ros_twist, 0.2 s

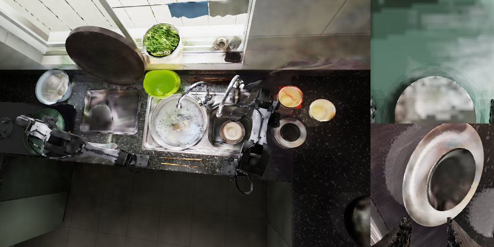R 231 -463 97, -13 -59 -80, -15 -78 60, 31. L 137 808 114, 11 50 -86, 98 -22 0, 94. Camera -6 -211 1155, 20 19 -96, 9 -98 -17

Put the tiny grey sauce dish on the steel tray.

right_twist: {linear: {x: 0.000, y: 0.000, z: 0.000}, angular: {x: 0.00, y: 0.00, z: 0.00}}
right_gripper: {position: 0.030}
left_twist: {linear: {x: -0.002, y: -0.001, z: -0.004}, angular: {x: -0.02, y: 0.01, z: 0.02}}
left_gripper: {position: 0.094}
